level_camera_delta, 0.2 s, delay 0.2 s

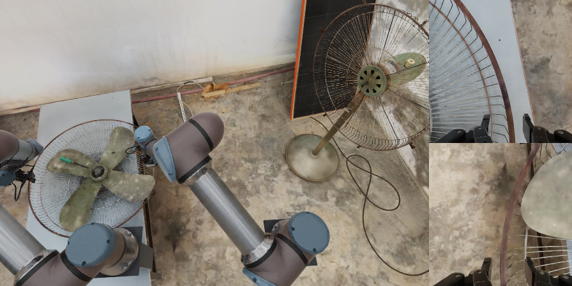R -302 1227 557, 0 100 0, -99 0 -12, 44. L -960 1229 461, 1 100 0, -100 1 -3, 45. Camera 1339, 0 87 49, 100 0 0

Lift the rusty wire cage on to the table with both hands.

R499462501500500500499 L499462501500500500499
